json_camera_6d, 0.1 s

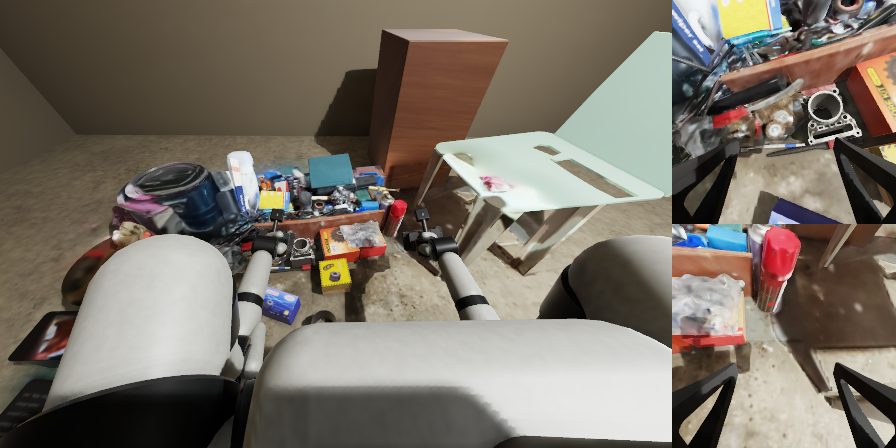R 313 48 819, 8 -7 99, 98 -17 -9, 89. L -223 54 818, -11 -4 99, 98 16 12, 89. Base. Camera 875, 1 -69 -73
{"right": {"position": [0.313, 0.048, 0.819], "rotation": [-0.175, -0.983, -0.057, 0.981, -0.169, -0.092], "gripper": 0.089}, "left": {"position": [-0.223, 0.054, 0.818], "rotation": [0.162, -0.987, -0.017, 0.980, 0.159, 0.118], "gripper": 0.089}, "base": [0.000, 0.000, 0.000]}

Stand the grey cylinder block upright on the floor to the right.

{"right": {"position": [0.312, 0.048, 0.819], "rotation": [-0.175, -0.983, -0.057, 0.981, -0.170, -0.091], "gripper": 0.089}, "left": {"position": [-0.213, 0.064, 0.843], "rotation": [0.150, -0.987, 0.055, 0.985, 0.154, 0.074], "gripper": 0.089}, "base": [0.000, 0.000, 0.000]}
